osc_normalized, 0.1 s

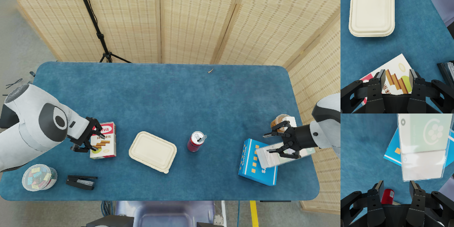R 419 -367 164, 0 50 -86, -97 -22 -13, 46. L 370 305 129, -11 -33 -94, -94 33 0, 41. Camera 209 17 840, 40 1 -92, 9 -100 2

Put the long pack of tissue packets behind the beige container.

[0.000, -0.077, -0.022, -0.030, -0.009, 0.012, -0.07, 0.000, 0.000, 0.000, 0.000, 0.000, 0.000, 0.02]
